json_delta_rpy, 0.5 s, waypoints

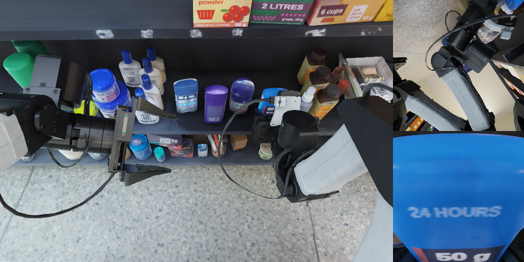R 434 -188 44, 94 0 -34, 0 -100 0, 63. L 256 55 193, 7 -93 -37, 82 -16 55, 89. Camera 54 4 554, 53 0 -85, 0 -100 0

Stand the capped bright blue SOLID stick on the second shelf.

{"right": {"position": {"x": -35.7, "y": -1.9, "z": 9.0}, "rotation": {"roll": 0.0, "pitch": 0.2, "yaw": 0.0}, "grip": 0.78}}
